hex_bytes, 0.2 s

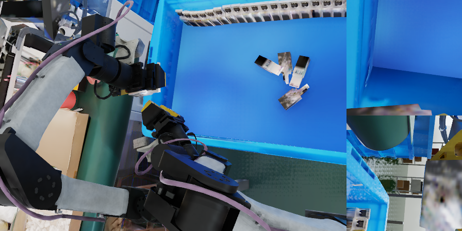R -410 673 129, -59 12 80, -8 -99 9, 50. L -429 653 184, 3 100 -4, 100 -3 5, 81. Camera 882, -47 87 14, 88 47 0

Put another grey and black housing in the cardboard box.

70A7BF7988D57BC99D77D8207F17FE7EF80A8124CF
